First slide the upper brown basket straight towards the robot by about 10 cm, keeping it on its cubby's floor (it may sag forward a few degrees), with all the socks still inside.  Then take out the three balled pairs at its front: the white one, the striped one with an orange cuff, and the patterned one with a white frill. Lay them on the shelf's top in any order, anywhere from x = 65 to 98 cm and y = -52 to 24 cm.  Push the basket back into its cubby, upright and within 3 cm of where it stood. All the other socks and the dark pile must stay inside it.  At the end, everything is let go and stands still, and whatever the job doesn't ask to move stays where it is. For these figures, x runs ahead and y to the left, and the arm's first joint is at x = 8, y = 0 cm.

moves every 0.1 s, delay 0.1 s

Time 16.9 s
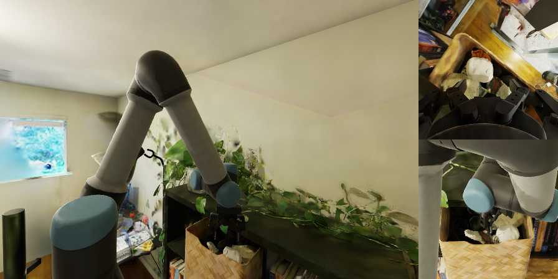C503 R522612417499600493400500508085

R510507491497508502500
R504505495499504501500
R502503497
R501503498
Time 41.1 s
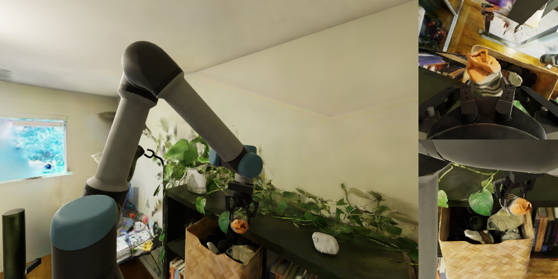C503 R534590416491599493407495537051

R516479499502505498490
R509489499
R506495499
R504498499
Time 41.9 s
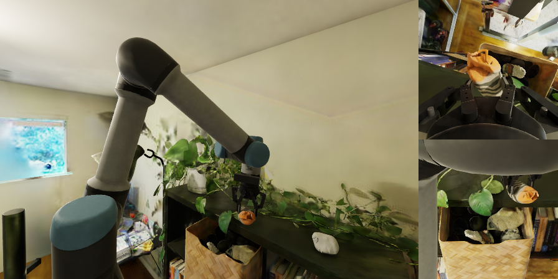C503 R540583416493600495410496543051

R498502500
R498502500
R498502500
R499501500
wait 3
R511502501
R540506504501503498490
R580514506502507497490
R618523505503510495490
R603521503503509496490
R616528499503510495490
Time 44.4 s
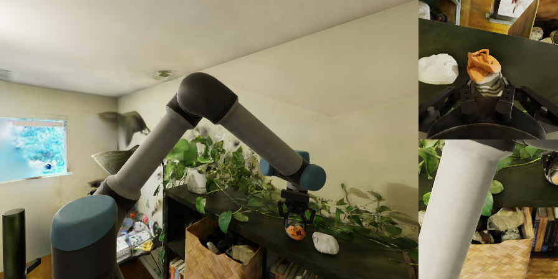C503 R589596416500600500417500555050

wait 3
R499503500
R499507500
R499510500
R499513500
R499512500
R499509500
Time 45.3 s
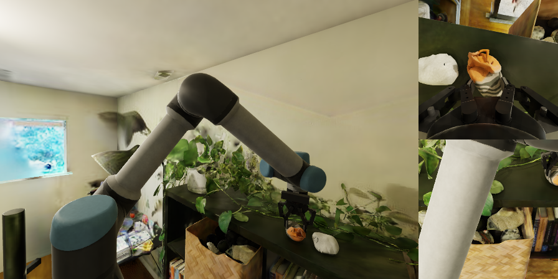C503 R589598416501600500417501555050

R498507500500500501535
R498505500500500501535
R497505500500500501535
R497505500500500501536
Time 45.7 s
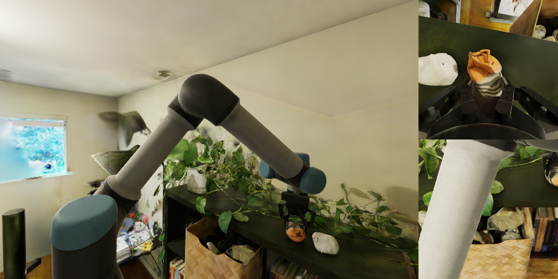C503 R589598416501600500417501555053

R497504500500500501528
R498504500500500501513
R498503500
R499502500
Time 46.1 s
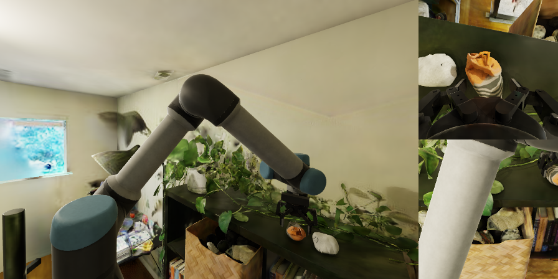C503 R589599416500600500417500555085

hold
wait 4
R497489495
R494480490
R488467484
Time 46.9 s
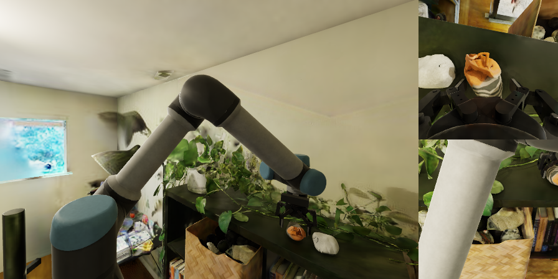C503 R588599416500600500417499555085

R484455480500499499500
R477446481499496498500
R471441484498493496500
R464437489497489494500
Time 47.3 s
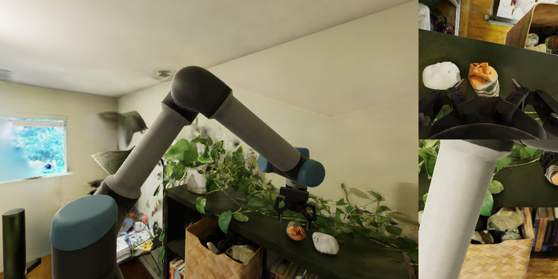C503 R585591412500600500416500555085

R459436494496486493500
R467450497497489494500
R476464499498492496500
R486478500499495497500
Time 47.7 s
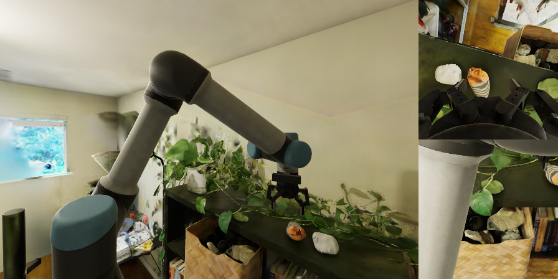C503 R576577410504600498412505547085

R493487500499497498500
R497492500
R498495500
R499496500
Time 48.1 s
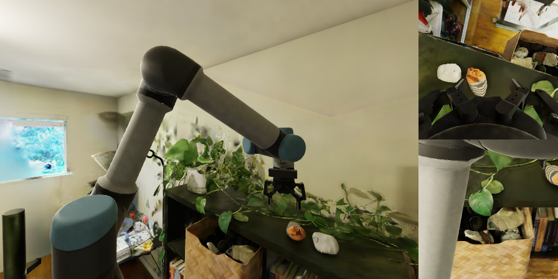C503 R574574410506600497410506544085

R500498500
hold
hold
hold
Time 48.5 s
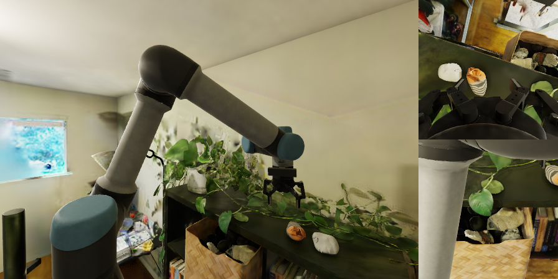C503 R574573410507600497410507543085

hold
R492506509500499500500
R467519530498496499500
R429536556497491497500
R385554577495486495500
R397546566496488495500
R367553567495485494500
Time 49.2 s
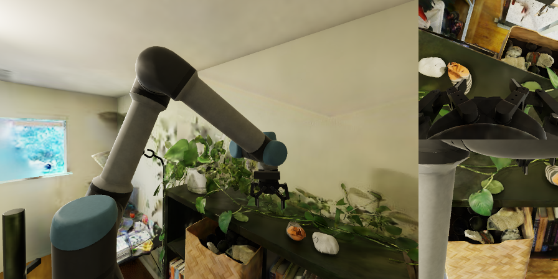C503 R560580421509599495408510537085

R398539546497489495500
R374544542496486493500
R404532528498489495500
R386535522498487494500
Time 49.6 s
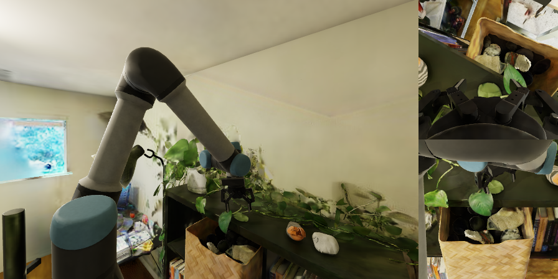C503 R532591435514599493405516526085

R384533513498487494500
R397528506498489494500
R424520502499492495500
R453512499499495497500
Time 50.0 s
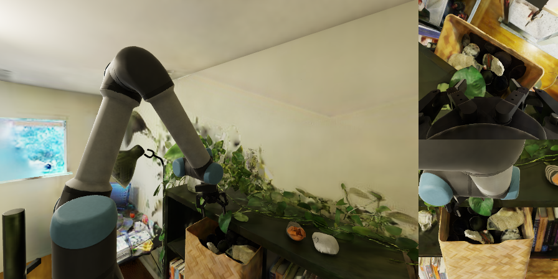C503 R506599439520598493404521516085

R475506499
R488503499
R495501499
R498501500
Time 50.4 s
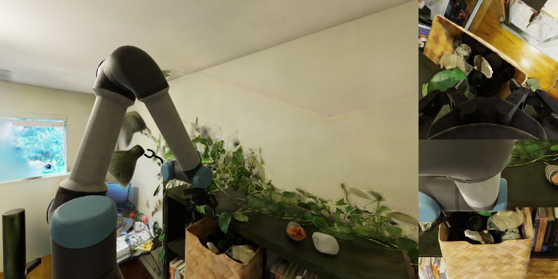C503 R497601439522597493403523513085

R499500500
hold
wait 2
R502506500500500500479
R504512500500500499479
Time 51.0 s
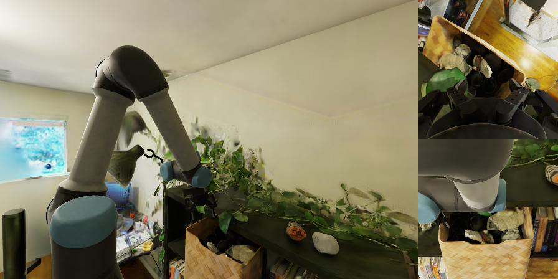C503 R497601439522597493403523513085

R504515500500500499479
R505519499
R506522498499500499495
R506522498
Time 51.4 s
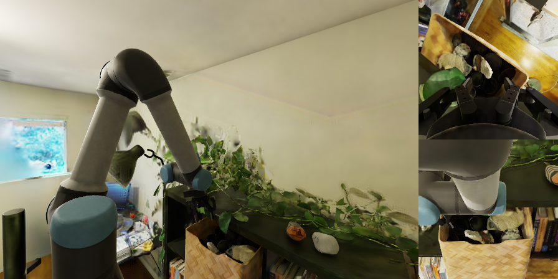C503 R498604439523597494404524513063

R506523498
R506524498498500499500
R506523498
R506523498
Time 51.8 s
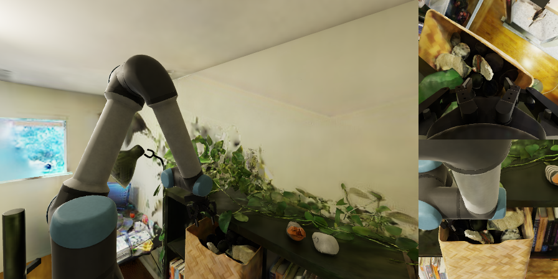C503 R499609439524597493404525513064

R506524499498500499500
R506522499
R507523500
R507523500498500499500
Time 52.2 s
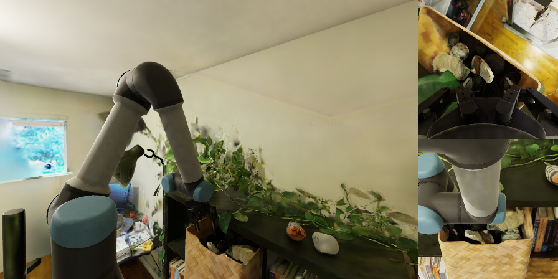C503 R500614439525597492404526512064

R507522500
R507523500
R507523500499500499500
R507522500
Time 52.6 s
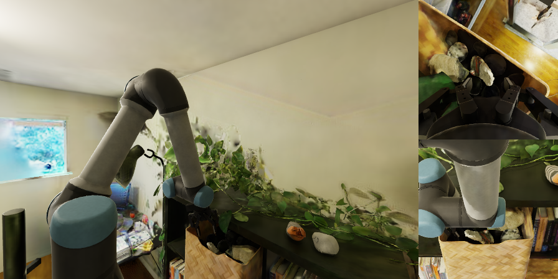C503 R501619438525596490404526512064

R507523499499500499500
R508523499
R507522499
R507521499499500499500
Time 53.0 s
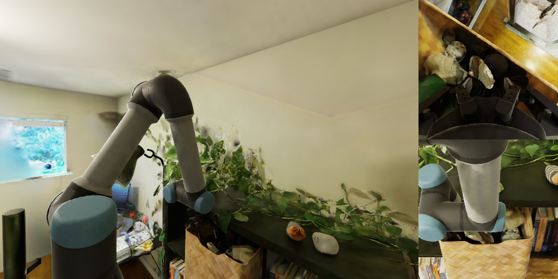C503 R503624438526596490405527512064

R507521499
R507521498
R507521498
R506516498
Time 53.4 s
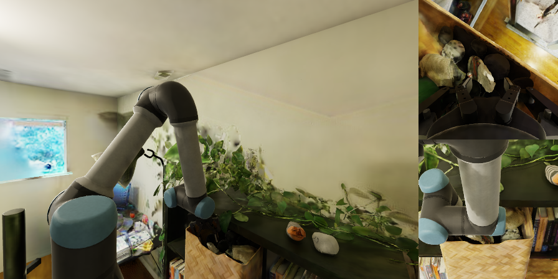C503 R504629438527596489405528512064

R506516498
R506516498
R505514498
R505514498
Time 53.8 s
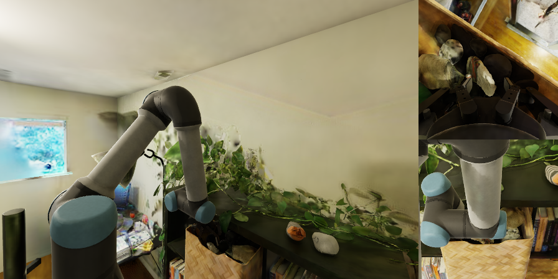C503 R505632438527596489405528512064

R505514498
R505513498
R504511499
R503509499
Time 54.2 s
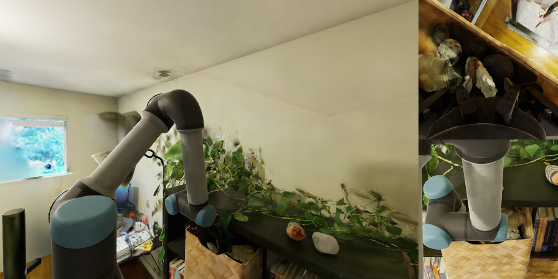C503 R506635437527596489405528512064

R502506500
R501504500500500500460
R501502500500500500460
R501501500500500500460
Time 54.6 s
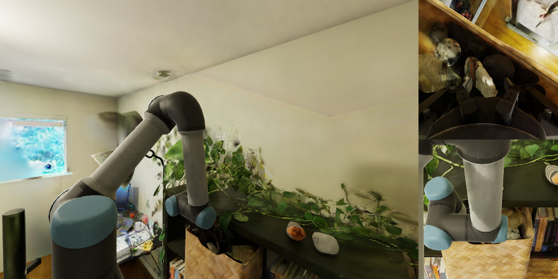C503 R506637437527596489405528512064

R501500500
R500499500500500500460
R499499499500500500465
R499497499500500500465
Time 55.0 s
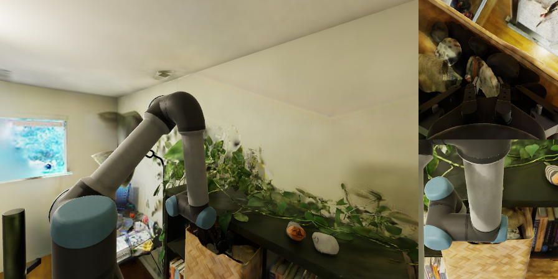C503 R506636437527596489405529512035

R499496499500500500465
R499492499
R499488499
R498485499499500501467
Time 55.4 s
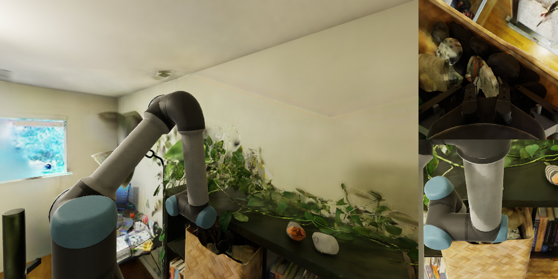C503 R507636438528595490405529512032

R498484499499500501469
R498487498499500501472
R498491498500500501475
R498494499500500501476
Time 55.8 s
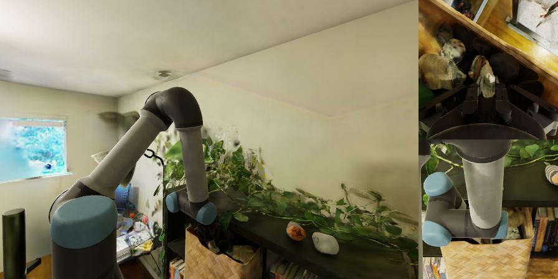C503 R507632438527596489405529512022

R498497499500500501479
R497498499500500501479
R497499499500500500480
R498499499
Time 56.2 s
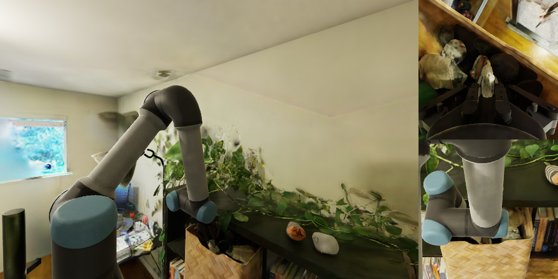C503 R507631437527596489405528512020

hold
hold
hold
hold
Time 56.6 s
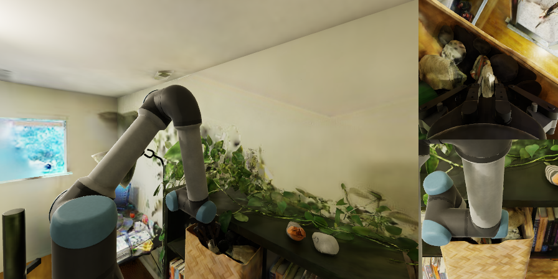C503 R506631437527596489405528512019

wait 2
R499489499
R497478498
R497466497
R496456496500499499483
R497443496500498497485
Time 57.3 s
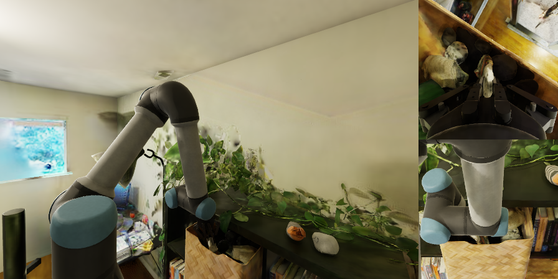C503 R506627437527596489405529512014

R498432497500497495486
R499423498501496493486
R500418498501495492490
R502415498501495491490
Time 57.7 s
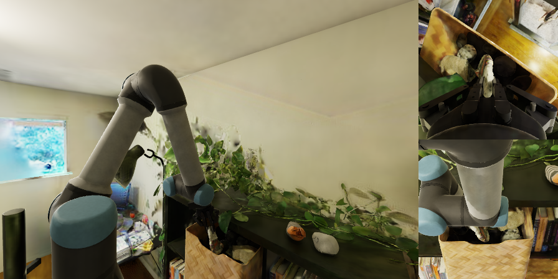C503 R505612436531595490406532510014

R505414498501494490490
R516416498501493487490
R526419499501492485490
R538422499502491483490
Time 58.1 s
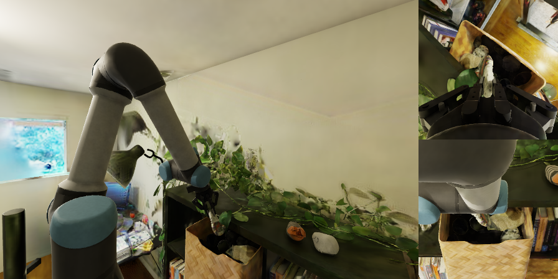C503 R506592436539592493408539506014

R546424500502490481490
R539443500502492485490
R529460500501495489490
R518476500501497493490
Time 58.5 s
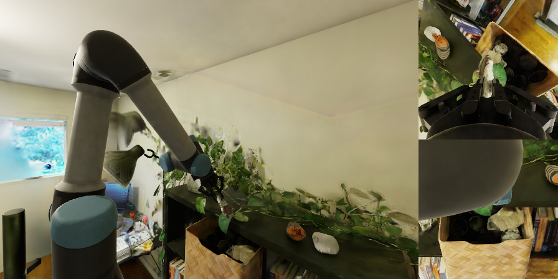C503 R515575436551586498414551500014

R511487500501499496490
R507492500
R505495500
R503496500
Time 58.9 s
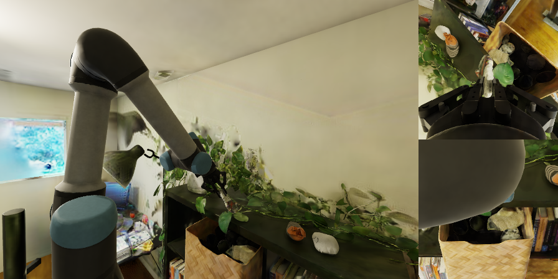C503 R518571436555584499416555499014

R502498500
hold
hold
hold
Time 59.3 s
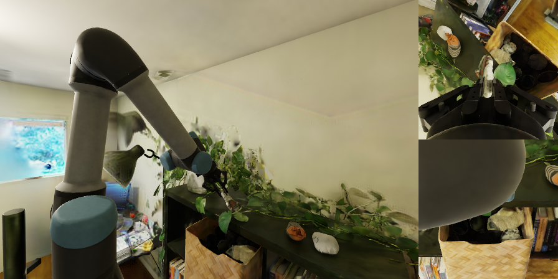C503 R519570436555583500417555499014

hold
R506503502
R523507505500498498490
R548515509501496496490
R574524511502494493490
R596532509503493490490
R608539504502492487490
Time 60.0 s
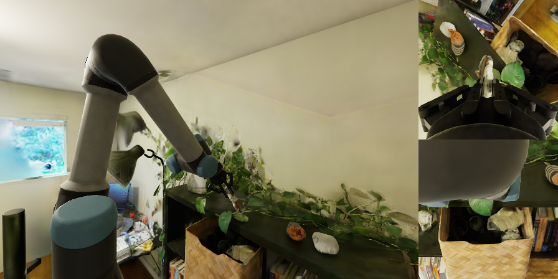C503 R528573438558581502419558498013

R609543496501492486490
R598542490500493486490
R576535488500495489490
R550526490500497492490
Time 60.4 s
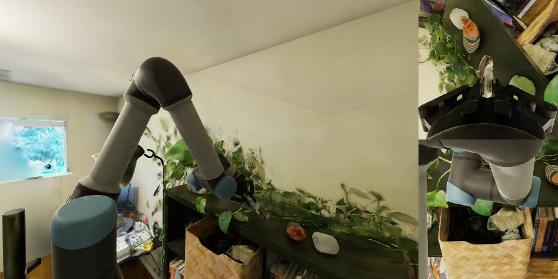C503 R554581438566574507426567494013

R529517493500498496490
R514511496
R506507498
R502505500
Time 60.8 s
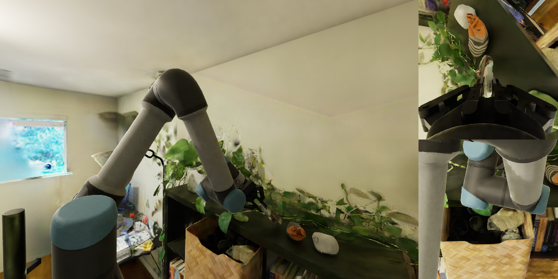C503 R563586436570571508430571493013

R500504500
R500503500
R499502500
hold
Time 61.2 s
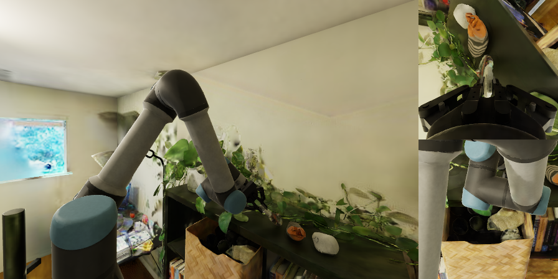C503 R564587436570571508430571492013

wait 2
R499503500
R499507500
R499510500
R499512500
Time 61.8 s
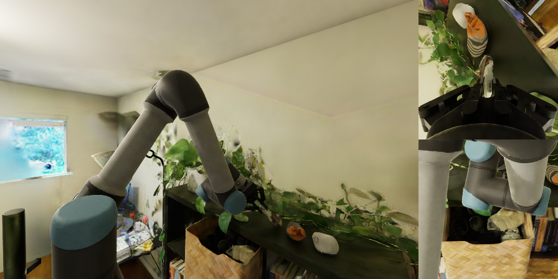C503 R564587436570571508429570492013

R499510500
R499507500
R499505500500500500540
R499503500500500500540
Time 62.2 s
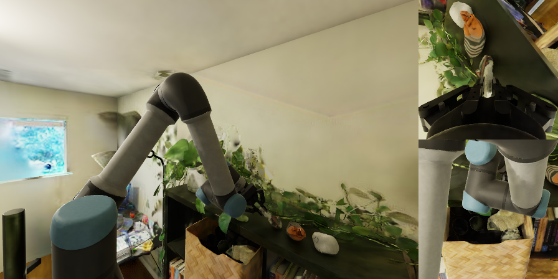C503 R564590436570571508429570492013

R499502500500500500540
R499501500500500500540
R500500500500500500540
R500499500500500500540
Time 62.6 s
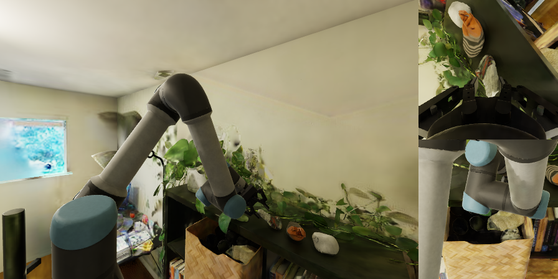C503 R564590436570571508429570492047

R500499500500500500531
R500499500500500500531
R500499500500500500519
R500499500500500500505
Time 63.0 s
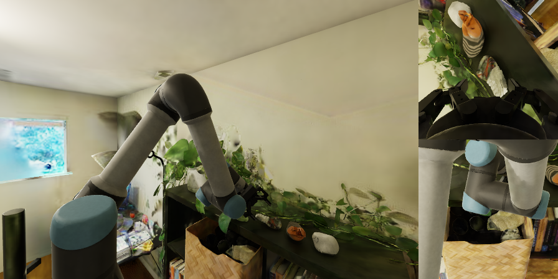C503 R564591436570571508429570492082

hold
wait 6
R491488499
R482476498
R470461495502505502500
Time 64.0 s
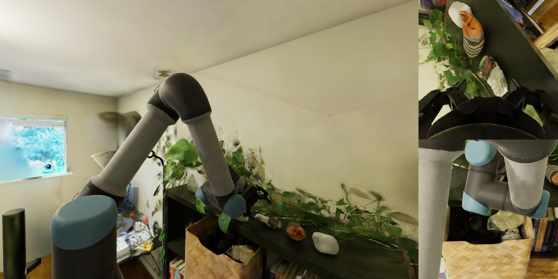C503 R563589436570571508429570492085

R462451493503509505500
R468459493503509505500
R476471495502507504500
R486483496501504502500
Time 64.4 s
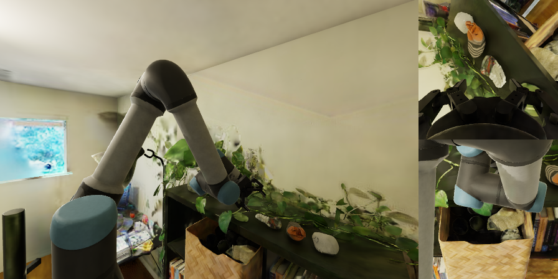C503 R556580435568573506427569497085

R493492498
R497497499
R498499499
hold
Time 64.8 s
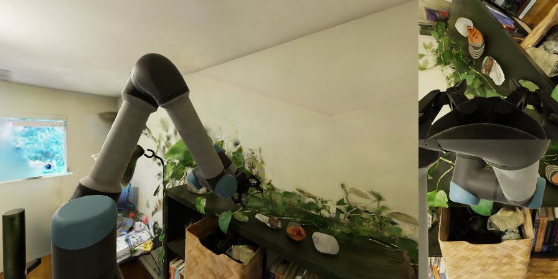C503 R553576434568574505426568499085

hold
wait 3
R498503500501501501500
R491511498503503503500
R478522494505507506500
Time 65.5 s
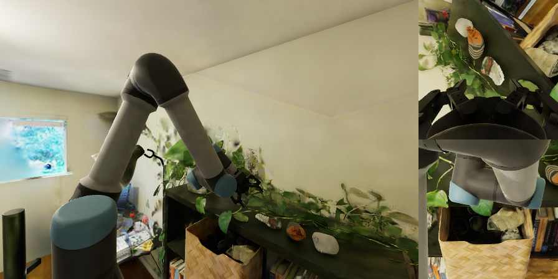C503 R553577434567574505426568500085

R463535489508511509500
R448547484511516513500
R433557479513520516500
R421563474514524518500
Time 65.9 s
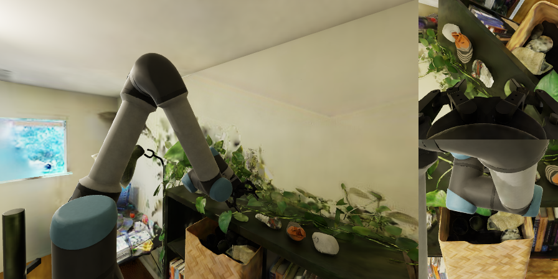C503 R545584431563578504422562510085

R411565469514527519500
R405564465514530520500
R402561462513531520500
R403556460511532519500
